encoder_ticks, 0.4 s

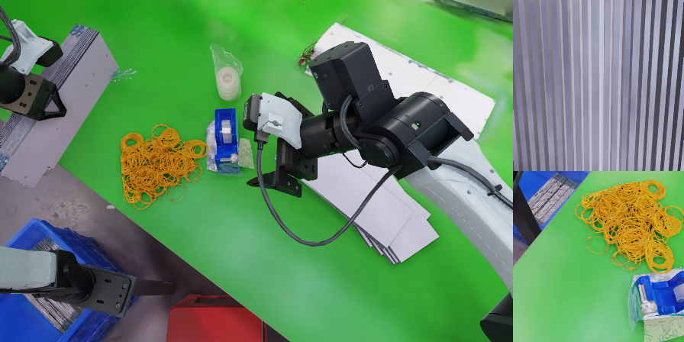R joints 51 128 133 -56 -35 -35, 269 91 248, -13 76 -63, 99 17 -1, 98. L joints 20 89 88 -79 7 27, 292 488 199, 20 -5 -98, -13 -99 3, 47. Camera 69 47 734, 33 8 -94, 23 -97 0
2633,3501,3562,1405,1645,1648,98,2281,3065,3048,1152,2127,2358,47

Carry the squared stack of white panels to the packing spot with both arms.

2633,3501,3563,1405,1645,1648,98,2313,3164,3153,1165,2066,2136,1
